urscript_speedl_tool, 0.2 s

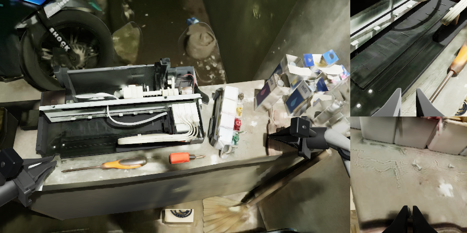R 327 666 292, -73 63 27, 18 -21 96, 4. L -255 623 190, 61 40 68, 73 3 -68, 12. Camera 713, 6 88 46, 100 -7 0

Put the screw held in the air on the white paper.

speedl(in_tool([0.211, -0.035, 0.024, 0.00, 0.49, -0.45]), a=5) # right
rq_move(255) # right
speedl(in_tool([0.146, 0.096, 0.065, -0.54, 0.09, -0.34]), a=5) # left
rq_move(222) # left
